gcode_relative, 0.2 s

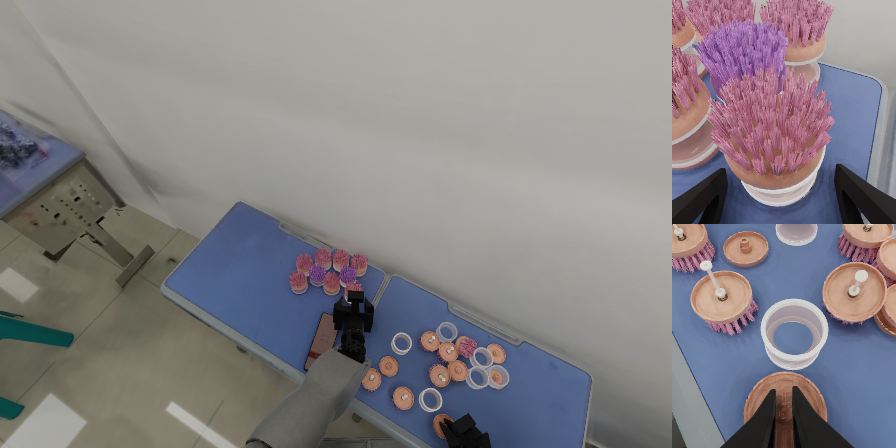R 200 -203 51, 67 32 -67, 43 -91 0, 10. L 522 2 19, 88 -7 -48, -8 -100 0, 66. Base. Camera 161 61 972, 56 -1 -83, -1 -100 0

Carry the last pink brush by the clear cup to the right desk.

T1 G91 G1 X-1.1 Y2.2 Z-1.5 A-0.1 B0.0 C-0.4 S4.2
T2 G91 G1 X0.0 Y0.0 Z0.0 A0.0 B0.0 C0.0 S67.4
